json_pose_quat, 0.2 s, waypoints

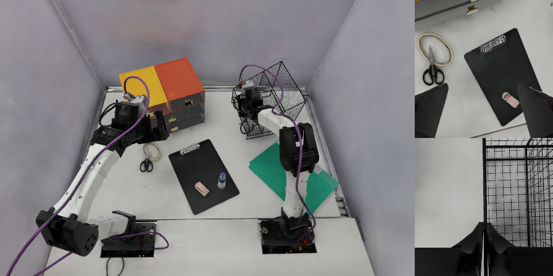R 538 -169 96, 76 16 -63, 20 -98 0, 5. L 303 194 249, 66 -26 -71, -6 -95 30, 90. Camera -162 9 970, 53 -1 -85, -2 -100 0
{"right": {"position": [0.538, -0.169, 0.096], "rotation": [0.045, -0.897, -0.091, -0.429], "gripper": 0.005}, "left": {"position": [0.303, 0.194, 0.249], "rotation": [0.154, 0.923, 0.028, 0.352], "gripper": 0.090}}

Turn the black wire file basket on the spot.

{"right": {"position": [0.543, -0.174, 0.098], "rotation": [0.029, -0.901, -0.058, -0.429], "gripper": 0.034}}
